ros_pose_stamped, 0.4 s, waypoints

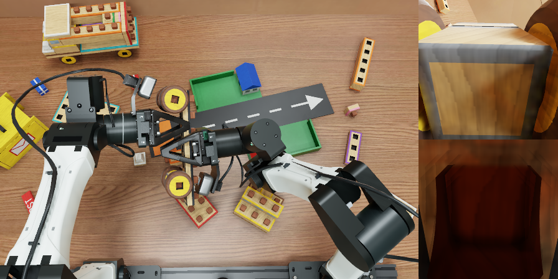R 242 114 252, -17 98 13, -44 -19 88, 28. L 289 84 269, 13 -97 -21, -43 -24 87, 31. Camera 31 40 899, 34 -1 -94, -2 -100 0
right_pose: {position: {x: 0.2420, y: 0.1145, z: 0.2518}, orientation: {x: -0.213, y: 0.624, z: 0.743, w: 0.117}}
right_gripper: {position: 0.0275}
left_pose: {position: {x: 0.2888, y: 0.0844, z: 0.2687}, orientation: {x: 0.766, y: -0.132, z: 0.190, w: 0.600}}
left_gripper: {position: 0.0311}

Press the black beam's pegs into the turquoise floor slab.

right_pose: {position: {x: 0.2404, y: 0.1154, z: 0.2520}, orientation: {x: -0.216, y: 0.623, z: 0.743, w: 0.116}}
right_gripper: {position: 0.0562}
left_pose: {position: {x: 0.2882, y: 0.0859, z: 0.2698}, orientation: {x: 0.765, y: -0.132, z: 0.195, w: 0.599}}
left_gripper: {position: 0.0000}
